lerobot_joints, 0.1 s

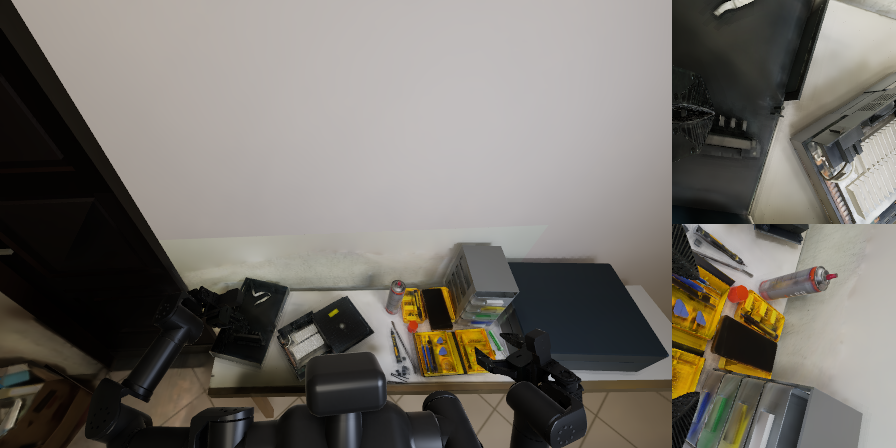R joints 23 -24 -71 -151 5 75 96, 267 -446 205, 76 30 -58, 37 -93 -1, 95. L joints -26 71 -24 -108 11 24 -81, 410 314 49, 0 -46 -89, -100 -2 1, 0. Camera -99 23 1156, 67 -4 -74, -5 -100 0
{"right_j1.pos": 22.6, "right_j2.pos": -24.0, "right_j3.pos": -70.8, "right_j4.pos": -151.1, "right_j5.pos": 5.4, "right_j6.pos": 75.2, "right_j7.pos": 96.1, "right_grip.pos": 100, "left_j1.pos": -25.8, "left_j2.pos": 71.4, "left_j3.pos": -24.4, "left_j4.pos": -107.6, "left_j5.pos": 11.0, "left_j6.pos": 24.3, "left_j7.pos": -80.9, "left_grip.pos": 0}

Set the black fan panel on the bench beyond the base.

{"right_j1.pos": 22.6, "right_j2.pos": -24.0, "right_j3.pos": -70.8, "right_j4.pos": -151.1, "right_j5.pos": 5.4, "right_j6.pos": 75.2, "right_j7.pos": 96.1, "right_grip.pos": 100, "left_j1.pos": -26.2, "left_j2.pos": 73.1, "left_j3.pos": -21.0, "left_j4.pos": -111.5, "left_j5.pos": 16.2, "left_j6.pos": 30.6, "left_j7.pos": -79.7, "left_grip.pos": 13}
